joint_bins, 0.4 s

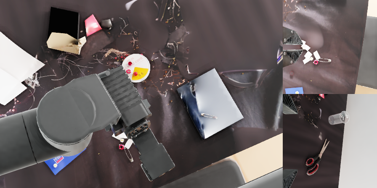R joints 26 -13 -31 -155 -4 72 43, 369 -318 216, 76 25 -59, 30 -95 -2, 108. L joints -64 36 -101 -119 -36 11 -79, 277 44 50, 0 0 -100, -22 98 0, 13. Camera 162 52 850, 20 -6 -98, -30 -95 0

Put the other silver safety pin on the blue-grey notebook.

128 128 128 128 128 128 128 255 135 137 118 110 113 136 128 33
